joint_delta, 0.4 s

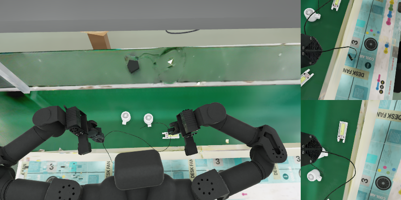R joints -76 -72 67 -135 3 -40 86, 280 -154 300, 9 17 -98, -23 96 14, 1. L joints -80 80 -76 -134 11 -24 -83, 253 184 299, -15 -28 -95, -25 94 -23, 1. Camera 25 -32 1353, 38 -3 -92, -3 -100 1

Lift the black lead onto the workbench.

R558487502387456533518499 L520532472391551698483499
